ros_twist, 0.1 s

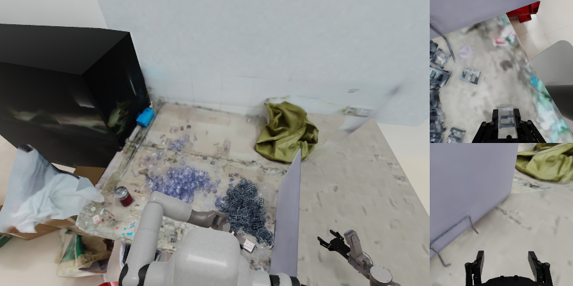R 263 -554 207, 73 39 -56, 48 -87 3, 70. L 202 -147 29, -25 -43 -87, -86 50 0, 23. Camera -56 -20 1290, 62 4 -78, 8 -100 1

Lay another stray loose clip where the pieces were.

right_twist: {linear: {x: 0.000, y: 0.000, z: 0.000}, angular: {x: 0.00, y: 0.00, z: 0.00}}
right_gripper: {position: 0.070}
left_twist: {linear: {x: 0.001, y: -0.005, z: 0.002}, angular: {x: 0.00, y: 0.00, z: 0.00}}
left_gripper: {position: 0.018}
